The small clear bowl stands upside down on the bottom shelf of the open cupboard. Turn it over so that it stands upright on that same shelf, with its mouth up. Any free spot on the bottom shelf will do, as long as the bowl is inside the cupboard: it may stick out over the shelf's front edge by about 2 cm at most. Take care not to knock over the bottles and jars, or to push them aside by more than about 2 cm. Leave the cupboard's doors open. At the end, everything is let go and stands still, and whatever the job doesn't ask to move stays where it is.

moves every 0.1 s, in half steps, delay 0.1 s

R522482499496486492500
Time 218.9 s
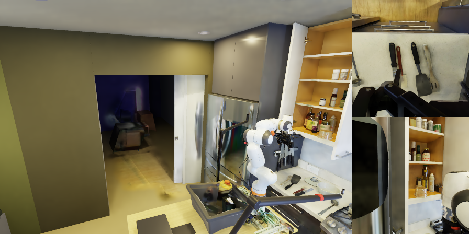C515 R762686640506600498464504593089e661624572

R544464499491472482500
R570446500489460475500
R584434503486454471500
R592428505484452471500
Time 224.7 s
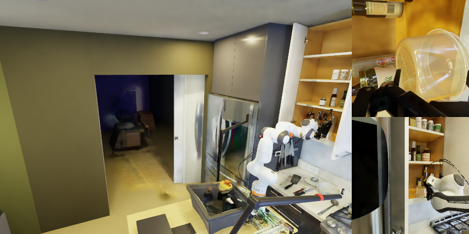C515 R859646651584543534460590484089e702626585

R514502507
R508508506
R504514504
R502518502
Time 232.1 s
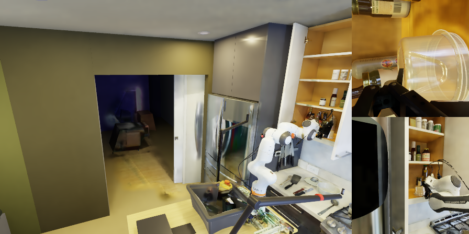C515 R864644652582546534458589481082e706628587

R496428504573544542490
R500446508603564542490
R503462512617572543490
R501462516623574543490
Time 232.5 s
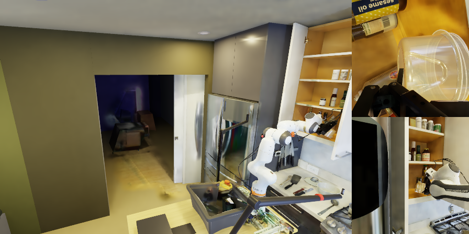C515 R863640651579553531440578519082e707628587

R497458516627576543490
R495454514627578543490
R493458514629578545490
R493460514629578545490
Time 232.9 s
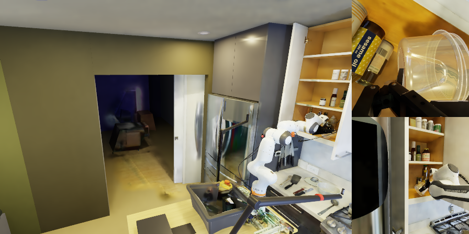C515 R864640651579553531451526583082e707628588

R493458512631578545490
R493456512631578545490
R493454510631578545490
R493454512631578545490
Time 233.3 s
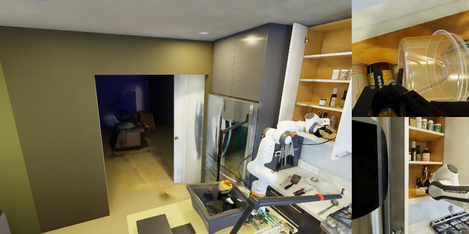C515 R864641651579553530491461592082e707629588

R493454512631576545490
R491456513631576545490
R491460513631576545490
R517462515594556531490
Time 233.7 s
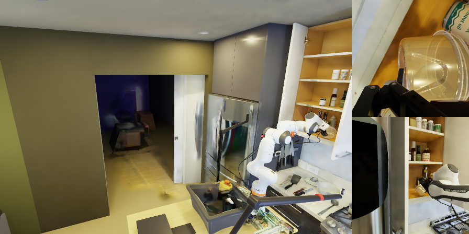C515 R864640651579553531536419546082e708629589

R541464518559534517490
R561470519530516506490
R569474520518508501490
R561476521512504499490
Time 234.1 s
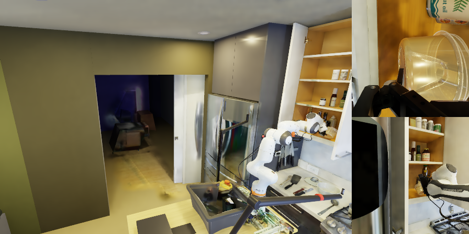C515 R870640652580552530547415522082e712631591

R553480519510502499490
R543484516508502500490
R535488514508502500490
R529492512506500500490
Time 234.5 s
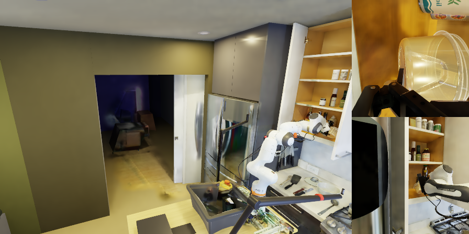C515 R877640653581551530547414521082e718635594

R519492511506500500490
R515496511506500502490
R513500509506500502490
R513506509506500502490
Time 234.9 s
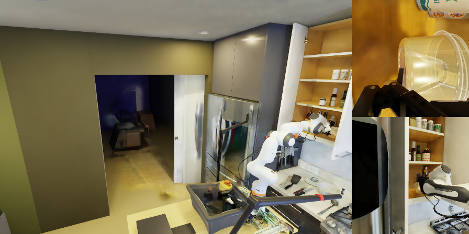C515 R880640653581550529546414520082e721637595

R515510509506500502490
R511510509506500502490
R509510510506500504490
R506510508506500504490
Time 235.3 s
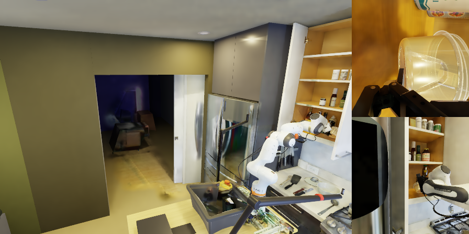C515 R881640653582550529546413520082e722638595

R504510508506500504490
R502510508506500504490
R502510508506500504490
R502510508506500504490
R502510508506500504490
R502510508506500504490
R502510508506500504490
R502510508506500504490
R502510508506500504490
R502510508506500504490
R502510508506500504490
R502510508506500504514
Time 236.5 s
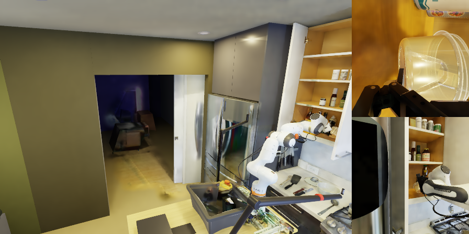C515 R881640653582550529546413520082e722638596

R502510508506500504507
R502510508506500504507
R502504508506500502500
R498482506508498500500
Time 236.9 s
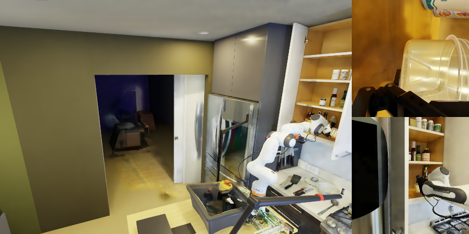C515 R882646654580553529549415520089e723639596

R492462502506498496500
R492458500506498494500
R492468500
R492482500
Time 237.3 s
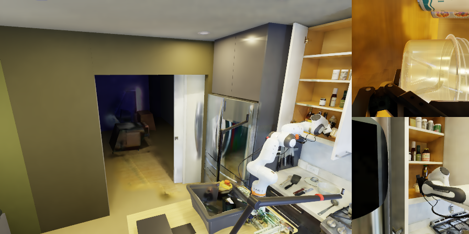C515 R882642654581551530548414517089e723639596

R496496502
R498504502
R498520500
R498532498
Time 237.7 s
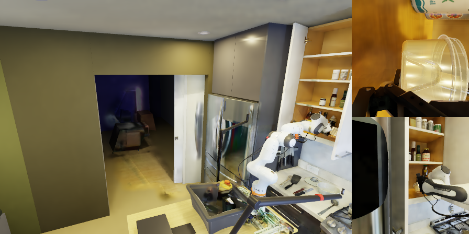C515 R881640654581550531547413517089e723638596

R496538496
R492540494
R481528491
R471518490
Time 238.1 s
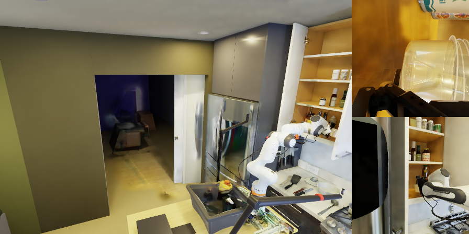C515 R882645654581549531546413517089e722638596

R457508484
R445504481
R429500476
R416500473
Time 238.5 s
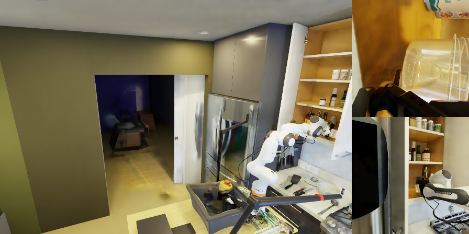C515 R878646652581549532546413516089e718635593

R404492467
R402490464
R408490463
R420490467
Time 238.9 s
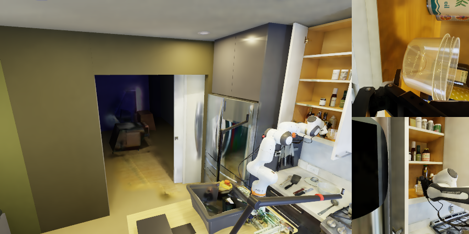C515 R867642649581549532545413518089e709629589

R434492470
R448494475
R459498478
R467500482
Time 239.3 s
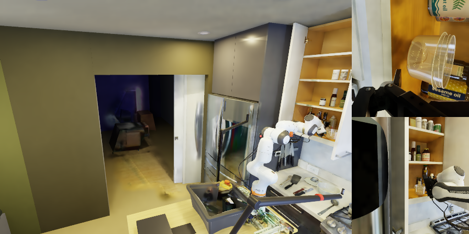C515 R859639646581549533545413519089e701626585

R473500484
R475500485
R475500485
R475498485
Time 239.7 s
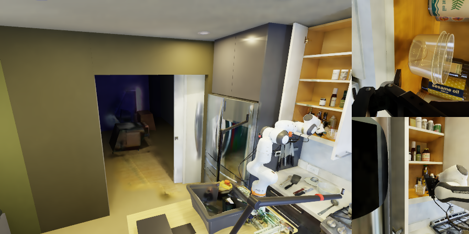C515 R857638645581549533545413519089e698625583

R481500489500504504500
R485504491500504504500
R490506493500504504500
R492510492500504504500
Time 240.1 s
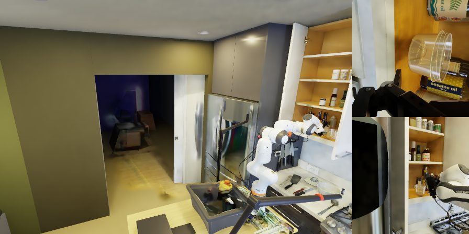C515 R855637645581548533545413519089e697625582

R494508492500504504500
R494508492500504504500
R494506492
R496504494
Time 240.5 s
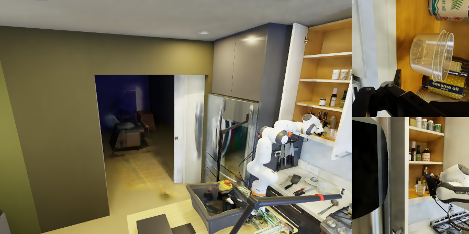C515 R855638644581549532545413518089e696625582

R496502496
hold
hold
hold
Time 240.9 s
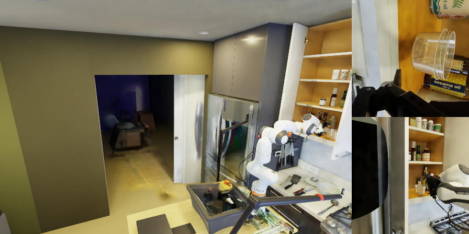C515 R854638644581550531547413518089e696624581

hold
hold
hold
hold
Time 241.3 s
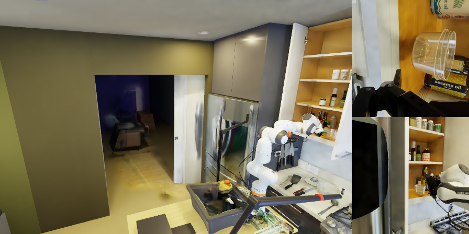C515 R854638644581550531547413518089e696624581

hold
hold
hold
hold
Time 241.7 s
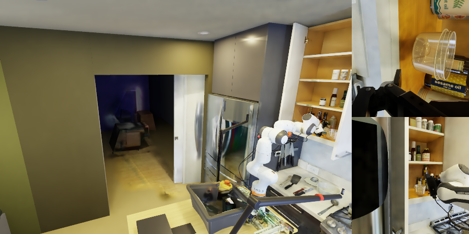C515 R854638644581550531547413518089e696624581

hold
hold
hold
hold
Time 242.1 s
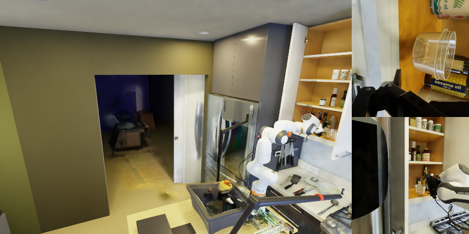C515 R854638644581550531547413518089e696624581

done
